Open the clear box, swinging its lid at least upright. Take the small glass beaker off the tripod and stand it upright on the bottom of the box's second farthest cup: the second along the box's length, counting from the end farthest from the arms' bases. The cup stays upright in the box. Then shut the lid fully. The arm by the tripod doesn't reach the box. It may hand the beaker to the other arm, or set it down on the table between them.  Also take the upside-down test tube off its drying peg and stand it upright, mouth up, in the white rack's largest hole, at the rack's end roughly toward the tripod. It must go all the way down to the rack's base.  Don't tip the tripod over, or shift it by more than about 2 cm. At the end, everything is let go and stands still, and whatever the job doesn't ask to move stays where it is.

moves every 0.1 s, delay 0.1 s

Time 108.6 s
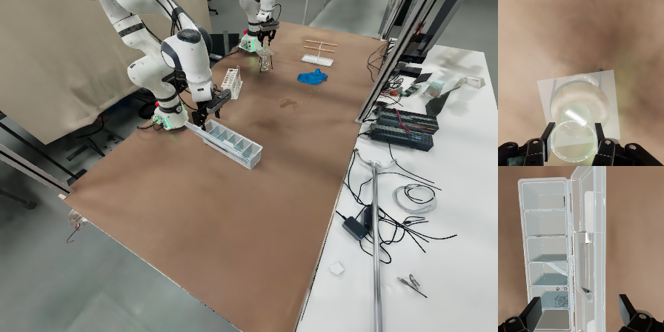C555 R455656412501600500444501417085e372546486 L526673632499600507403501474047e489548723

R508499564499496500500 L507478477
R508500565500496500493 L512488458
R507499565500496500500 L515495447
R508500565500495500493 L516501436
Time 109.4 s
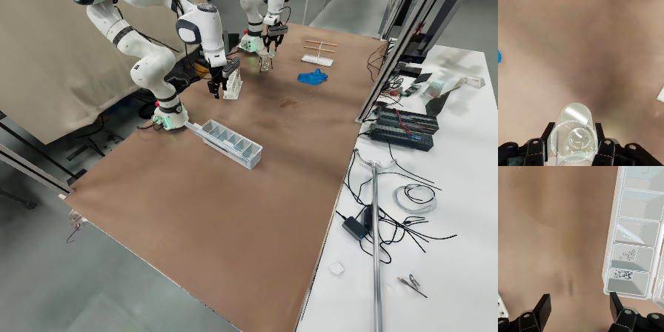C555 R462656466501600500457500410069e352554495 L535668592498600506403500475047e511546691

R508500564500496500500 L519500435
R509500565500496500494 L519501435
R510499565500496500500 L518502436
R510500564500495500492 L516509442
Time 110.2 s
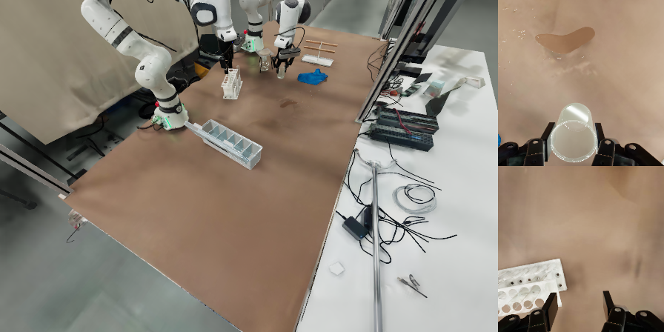C555 R468656521501600500471501404054e358551492 L547679545498600507403499474047e537571653

R510500564500496500500 L509545479
R510500564500496500493 L507544486
R510500563499495500500 L506540490
R510501562499495500494 L506528495
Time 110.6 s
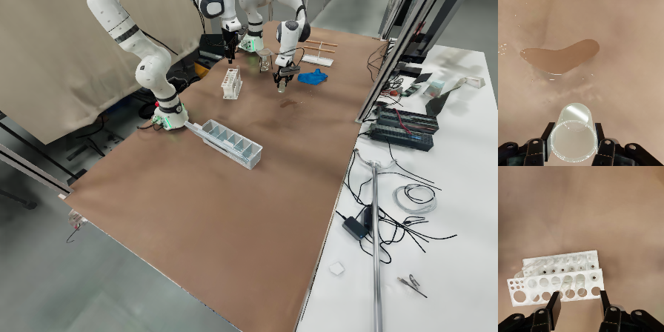C555 R471656548501600501478501403047e373548494 L549699538497600507403499474047e539584643

R511502560499496500500 L505520497
R510509551500497500500 L504512498
R509514544500497500500 L504508498
R506522527 L504504499
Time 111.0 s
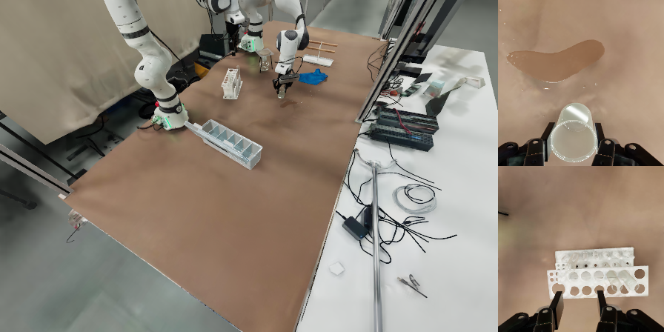C555 R474659572500600501484501401043e393547495 L549708537497600507403499474047e540589640

R504526517 L505502499
R502522506 L504499499
R501515503 L504499499
R501505500 L504499499
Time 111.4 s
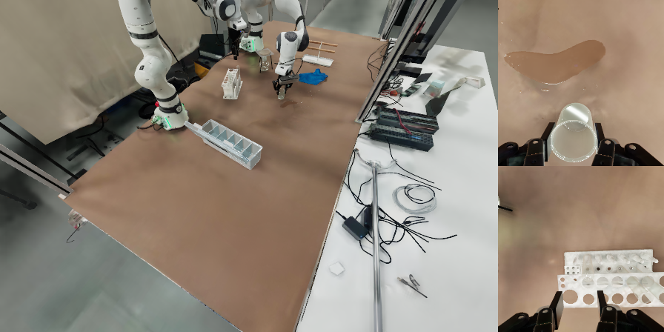C555 R476668578500600501485501401043e407550494 L549709537498600507403500474047e540590640

L504499500
L502499500
hold
hold
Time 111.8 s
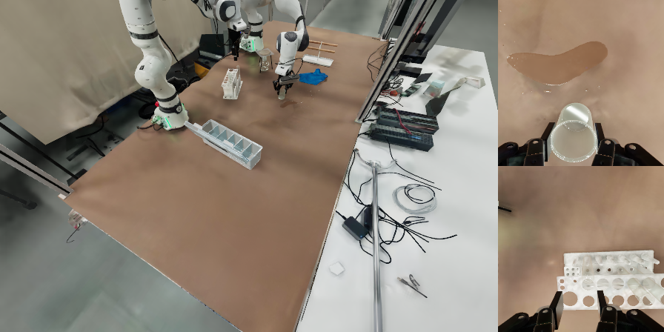C555 R476669578500600501485501401043e408550494 L550709537499600507403500474047e540590640

hold
hold
hold
R501504499 L500499500500500500519
R501508498 L500499500500500500519
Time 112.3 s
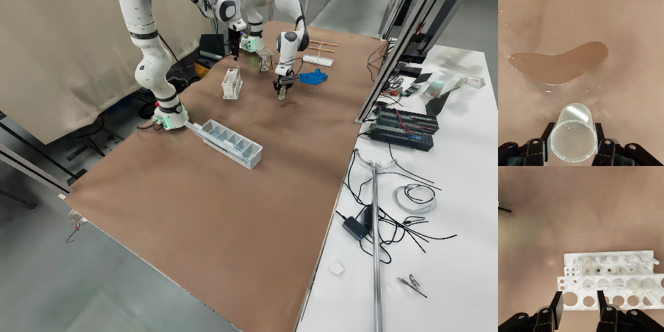C555 R476669578501600501485501401043e409550494 L550709537499600507403501474047e540590640

R503518496 L500499500500500500519
R504524495 L500499500500500500511
R504527495 L500494500
R503526497500501500500 L500488500
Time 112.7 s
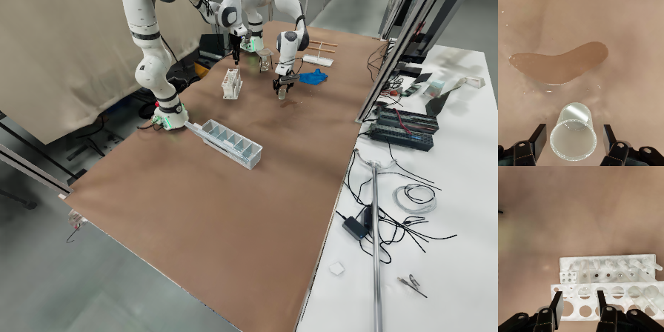C555 R477677576500600500485501401043e413551493 L550709537499600507403501474066e539589640

R501522499 L498475501
R501520501 L497465503500501501500
R501513501 L493454507495506502500
R501507500 L491449510490510503500
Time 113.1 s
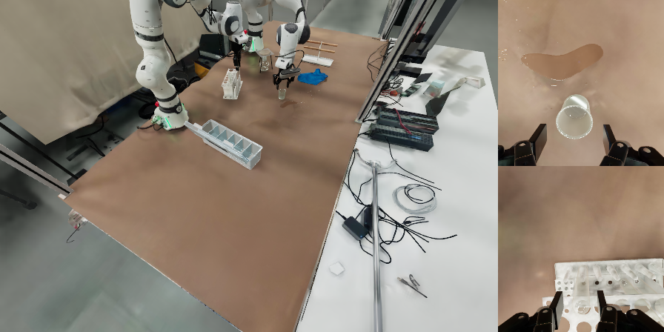C555 R478685576500600500484500401043e420554493 L550697537499600506403501476065e538583644

L486445518485514504493
L483443521482518505493
R499500500500500499460 L480440522479520505493
R500501500500500499460 L481440523479520505500
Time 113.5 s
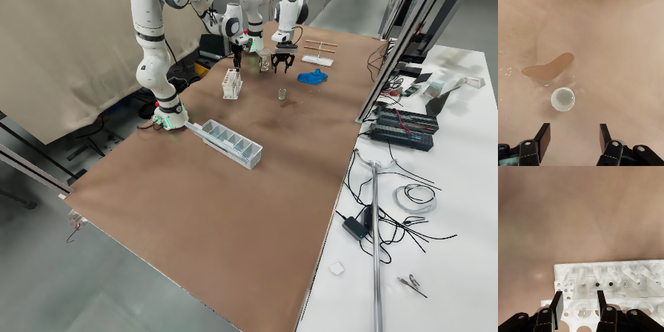C555 R478687576501600500484500401042e421555493 L544672542493599484400493500058e535563662

R499501500500500500460 L480440523479520506500
R500501500500500500470 L481444520481518506500
R500501500500500500480 L487463513487512504500
R500501500500500500480 L488465514488512503494
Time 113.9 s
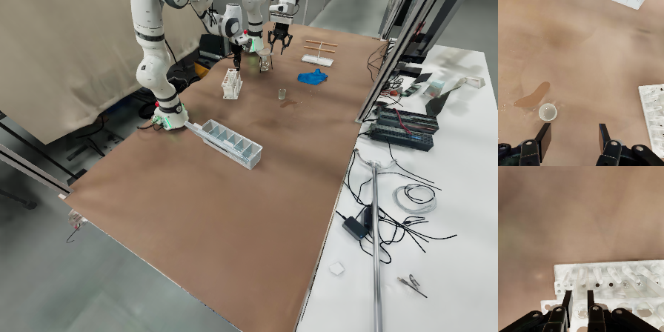C555 R478687576501600500484500401021e421555494 L537649550480590461405491529057e523549683

R500501500500500500480 L490476508491510503494
L488459514486512504500
L483452516484516503500
L482443519481517505500
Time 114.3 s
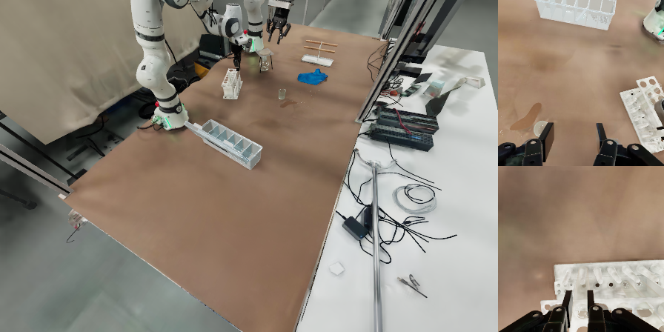C555 R478687576501600500484500401021e421555494 L531634554469581450412495547050e509546691

L488463515488512503500
L494480507492508503500
L497494502497504501500
L499497501
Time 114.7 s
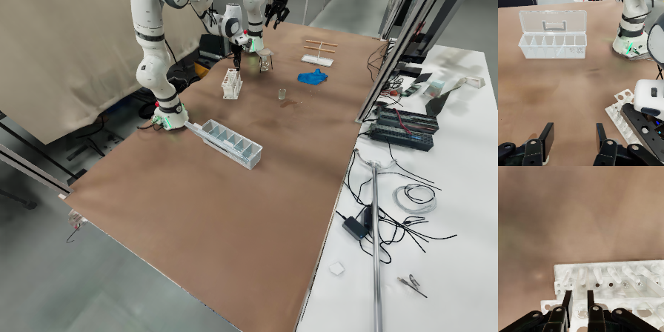C555 R478687576501600500484500401021e421555494 L527619559458571444420500561050e498545698

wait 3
R500497500
R500494500
R500486500
R499479499
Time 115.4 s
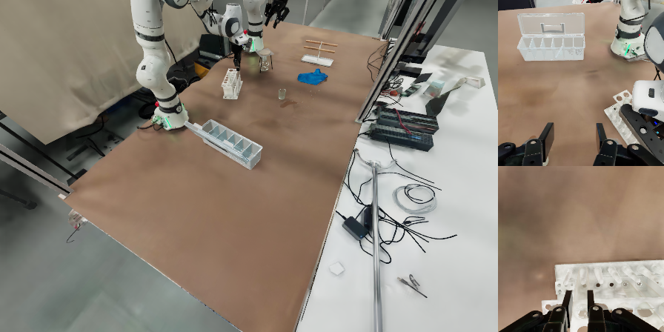C555 R478686576501600501484501401021e420554494 L527619559457571444421500561050e498545698

R499473499
R498473499
R499468499
R499464499
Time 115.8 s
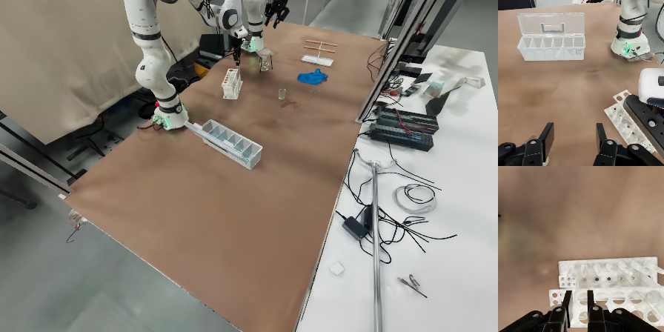C555 R478676576502600500484501401021e412551493 L527619559457571444421500561050e498545698

R499455498
R498451498
R501453491503501500490
R504458485505503499490
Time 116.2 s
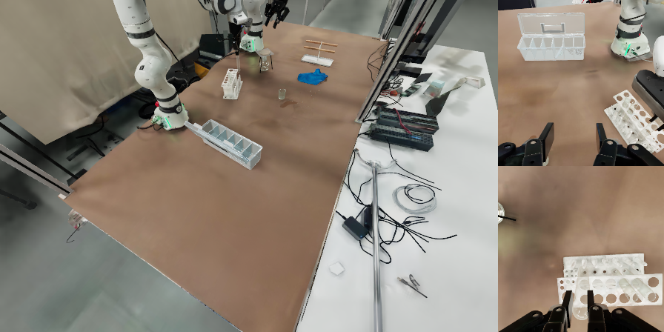C555 R479658575502600501483501401021e399548494 L527619559457571444421500561050e498545698

R512472469512507495490
R515481461516510493490
R519493449521513490490
R520498448523514489490
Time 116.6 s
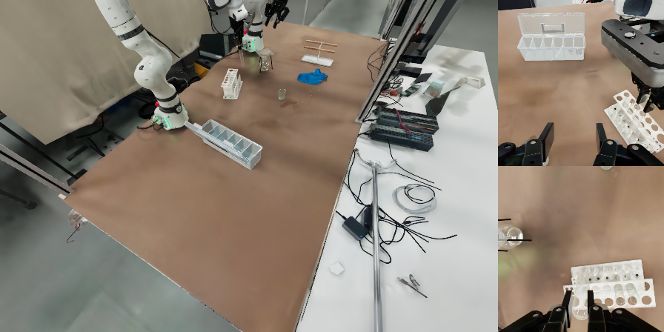C555 R485646562511598519472521406021e379547494 L527619559457571444421500561050e498545698

R524499445525514488490
R523498444524514489490
R521496452522513490490 L497504497
R519496457520511490490 L495508494
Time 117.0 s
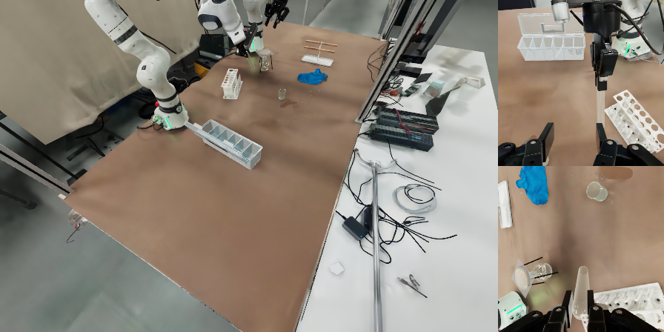C555 R496646538532583545458555428021e369547488 L527619559457571444421500561050e499545698

R512497473514507493490 L489517486
R508497482509504495490 L486523480
R504496497504502498490 L482528475
R502497501 L482529474
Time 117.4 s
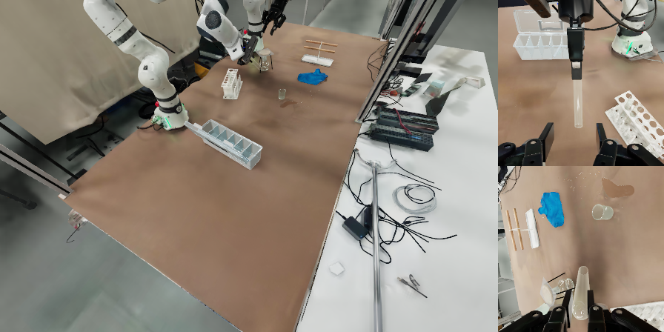C555 R502645526544571555456570444021e369547483 L522627554457571444421500561050e504545694

R500499502 L481530474
L481530474
L481530474
L482530474
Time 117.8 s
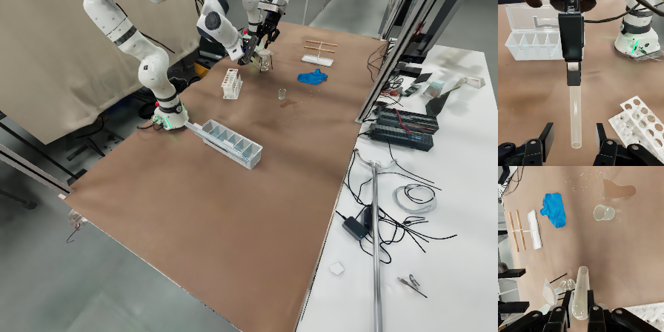C555 R502645527544571555456571444021e369547483 L514640544457571444421500561050e516547685

L484528476
L485525479
L488519483
L490516486
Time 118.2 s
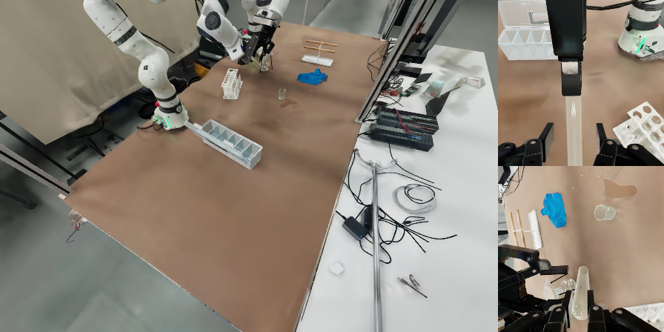C555 R502645527544570555457571444021e369547483 L507651535457571444421500561050e527553675

L495510491
L498507495
L499503498
L499502498
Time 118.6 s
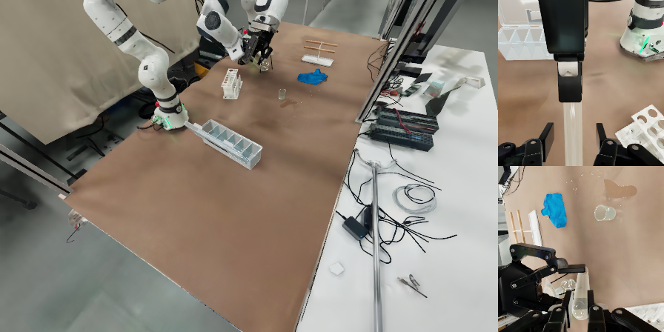C555 R502645527545570555457571444021e369547483 L505654532457571444421501561050e530555670

L499502498500500500460
L500502499500500500460
L499503499500500500460
L499503499500500500463
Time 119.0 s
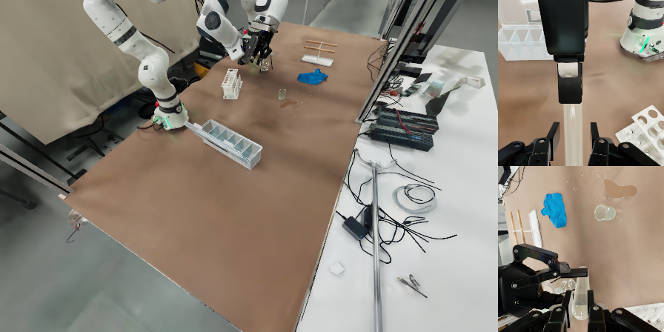C555 R502645527544570555457571444021e369547483 L505654531457571444421501561032e530556670

L500502499500500500473
L500501499500500500480
L500501499500500500480
L500501500500500500480
R500499501500500500524
